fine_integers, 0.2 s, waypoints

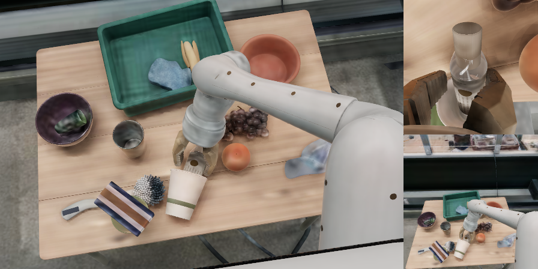R 476 -13 31, -37 34 -86, -46 -88 -15, 86. Camera 154 18 1082, 36 -5 -93, -14 -99 0
47568,-1281,3088,-27349,6116,6528,8569

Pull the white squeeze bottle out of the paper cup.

47665,-1259,2510,-27361,6078,6475,8490
